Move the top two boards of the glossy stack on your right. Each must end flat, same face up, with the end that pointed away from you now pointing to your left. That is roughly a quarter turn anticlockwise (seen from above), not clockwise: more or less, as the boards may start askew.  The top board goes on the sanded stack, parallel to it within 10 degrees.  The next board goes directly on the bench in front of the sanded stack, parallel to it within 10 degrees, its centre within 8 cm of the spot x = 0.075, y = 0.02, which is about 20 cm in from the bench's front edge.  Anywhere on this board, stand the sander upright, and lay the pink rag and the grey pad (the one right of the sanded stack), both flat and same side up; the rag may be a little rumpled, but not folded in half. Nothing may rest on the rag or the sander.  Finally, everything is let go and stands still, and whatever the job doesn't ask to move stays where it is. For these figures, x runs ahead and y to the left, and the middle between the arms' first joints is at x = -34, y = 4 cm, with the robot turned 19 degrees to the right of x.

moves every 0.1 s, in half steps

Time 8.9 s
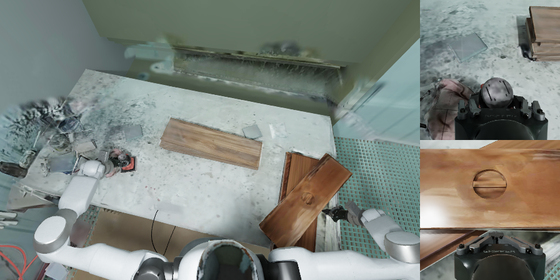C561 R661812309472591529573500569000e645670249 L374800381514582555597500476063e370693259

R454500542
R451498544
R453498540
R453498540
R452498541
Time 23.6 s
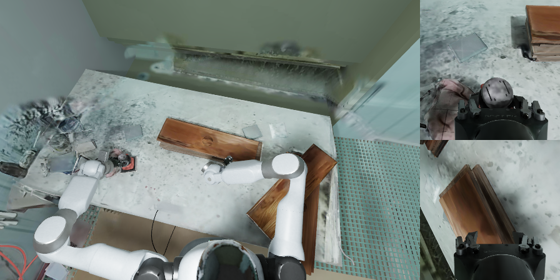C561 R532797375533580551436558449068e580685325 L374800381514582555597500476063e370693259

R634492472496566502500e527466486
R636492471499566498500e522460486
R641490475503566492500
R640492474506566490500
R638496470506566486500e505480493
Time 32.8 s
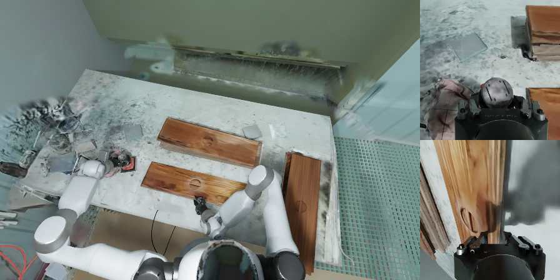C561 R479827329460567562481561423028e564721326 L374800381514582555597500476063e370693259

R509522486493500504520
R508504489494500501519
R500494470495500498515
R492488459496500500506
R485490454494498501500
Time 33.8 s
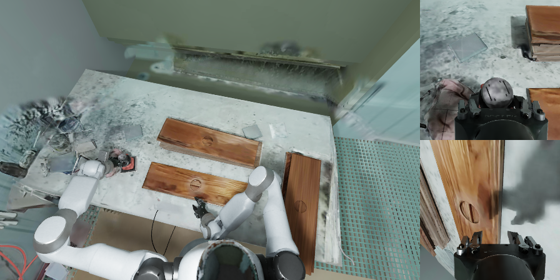C561 R478824324460567563480560423049e565724326 L374800381514582555597500475063e370693259

R499508485493500499500
R499508485494500501500
R500506491
R501506493
R503502496
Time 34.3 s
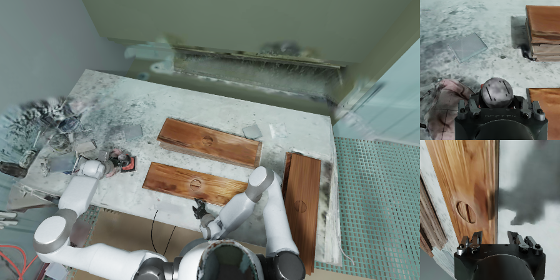C561 R478825322459568561480559422049e565724326 L374800381514582555597500475063e370693259

hold
hold
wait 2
R500488504 L520502494500502500490
R502476508 L537502489500506500490
R515452519497504504510 L582502479500514500490
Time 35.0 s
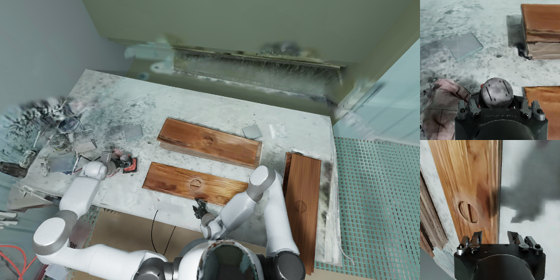C561 R479822323460569560479558421050e569721326 L379800379515582555596500473063e370694257

R529436525496508509510 L610500473500520500490
R561428526492518520517 L635502465499524498490
R590434520486526530512 L639504463499524498490
R613440517483532536518 L639504463499524498490
R622444517481536537513e639428454 L638504461499524498490
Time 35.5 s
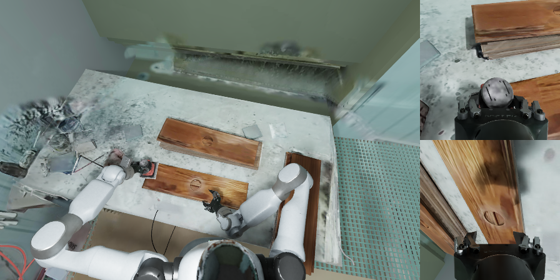C561 R499806329456565562450540423074e598709320 L411801371526582551589500455063e370694256

R627446517481538537518e638418436 L638504461500524500490
R626442520483536536513 L640504460500526500490
R625448518482536534513 L641504459499526498490
R617448520484536533507 L641502462499524498490
R585460516489526526500 L636504462500524500490e525474561
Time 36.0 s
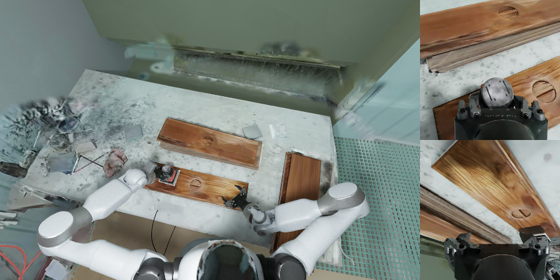C561 R528793333455561565421507439094e632694295 L445801362536582544578500438063e373690265

R559472514493518517500 L637504459500524500490e531474567
R530486509497510508500 L633506457500524500490
R512494505 L633508457499524498490
L624510461499522498490
L613514465500520500490
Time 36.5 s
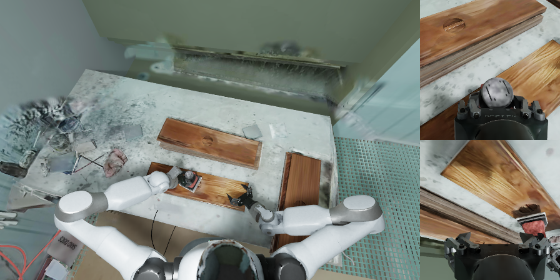C561 R534791334456560567417501444094e640692283 L478803354544582537564500423063e382687283

L583528472500512500490
L560540480500506500490
L531542486
L517536493
L506524499
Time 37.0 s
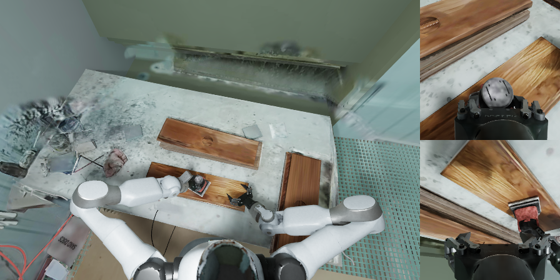C561 R534791334456560567417501444094e640692283 L489811350545582535561500421063e390690294

L502516499
L500506500500502500528
L501504497500502500528
L497506495498500501525
L491516487496500502509
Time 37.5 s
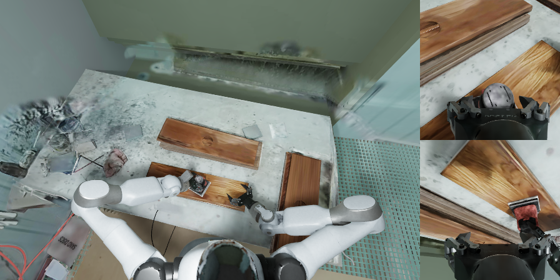C561 R534791334456560567417501444094e640692283 L490810352547581536561500421089e390691295

L491516487
L491516487
L492514489
L494508494
L496504497
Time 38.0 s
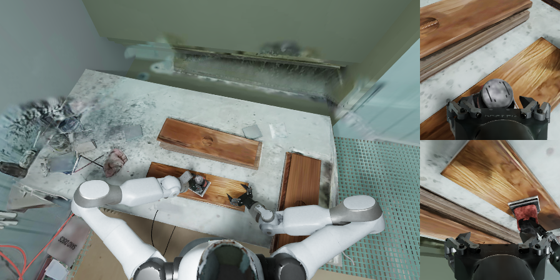C561 R534791334456560567417501444094e640692283 L489812350546582535561500420090e390691295

L499504498
hold
hold
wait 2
L493488495
L486476491
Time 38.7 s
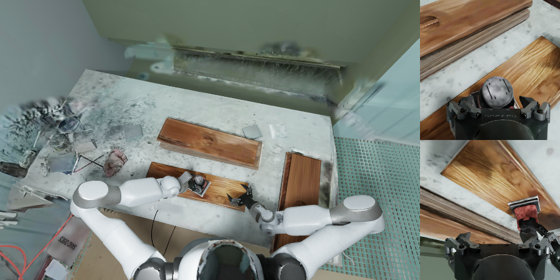C561 R534791334456560567417501444094e640692283 L488811350546582535561500421090e388690292

L473456483
L461442478500498500500
L435450493500494500491
L416462508500490500491
L385484531498482501487
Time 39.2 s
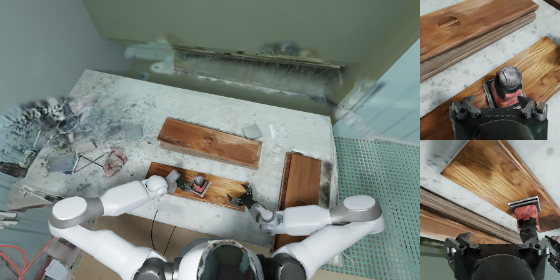C561 R534791334456560567417501444094e640692283 L471801349543582537565500424082e378687276

L374494544498480501491
R497500499 L361500553499478503488
R496500500 L361500553500478500492
R478504500 L361500553500478500489
R463506503 L359500554499478503492
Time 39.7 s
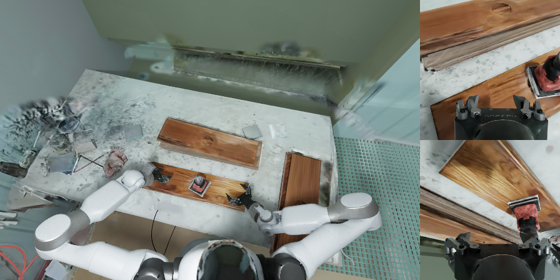C561 R531791335456560567417501445094e637693288 L437801361536583543578499437066e371690261

R444510505 L360498556499478503488
R433514506 L359500554499478503491
R426514505 L356500553499478503488
R424514506 L356500553498478501492
R425512508 L355500551498478501489
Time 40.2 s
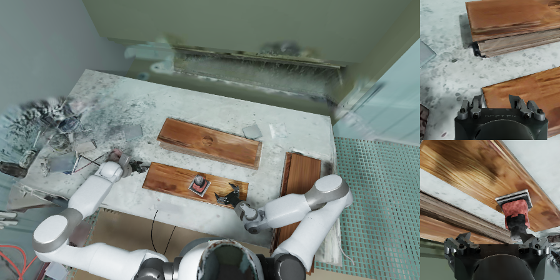C561 R515794337456560567417501444094e621700307 L403801373527584547588499452049e371691261

R424514506e410516570 L353502551499478503492
R425514508e406508566 L357506551499478503492
R423512509 L362510548499480503500
R428510509 L383530539502486504500
R431512507e418508537 L399548531502490504500
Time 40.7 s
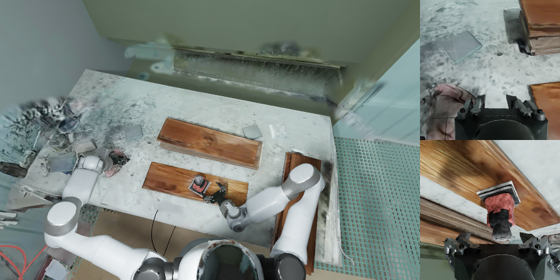C561 R497797338456560567417501444094e601704320 L372806384519584550594499466041e375692272

R448510505e432494529 L422568519498494501500
R463504506 L432570518
R485502506 L449556511
R492500502 L461536507
L482512509
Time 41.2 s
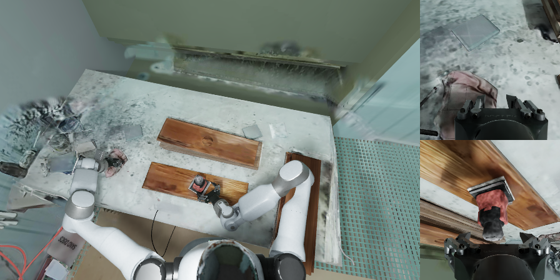C561 R491797339456560567417501444094e592704324 L359820387518585550595499467041e381702283

Re492492502 L496502505
Re494492501 L502496504
L504498503
L504498503
L504498503
hold
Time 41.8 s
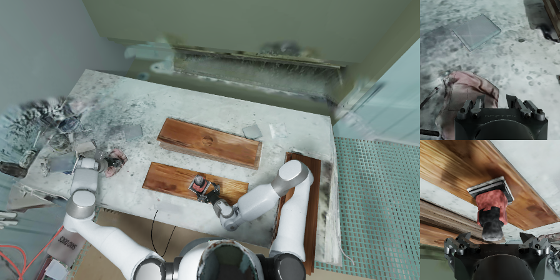C561 R491798339456560567417501444094e591704324 L359820387517585550595500467041e381703284

hold
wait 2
R498504505 L500506500
R495508512 L502514499
R488518520 L503530496
R483528527 L504540498500498500500
